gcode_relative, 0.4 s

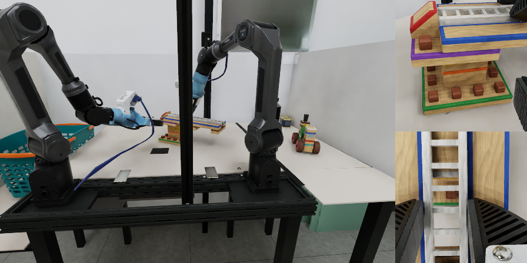R 327 -81 132, 18 33 -93, 86 -50 -1, 31. L 273 64 120, 73 -63 -28, -65 -76 0, 95. Camera -494 -54 318, 95 -8 -31, -9 -100 0

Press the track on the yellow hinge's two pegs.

T1 G91 G1 X-0.5 Y-0.5 Z-1.5 A0.0 B-0.1 C0.0 S0.0
T2 G91 G1 X0.0 Y0.0 Z0.0 A0.0 B0.0 C0.0 S95.5
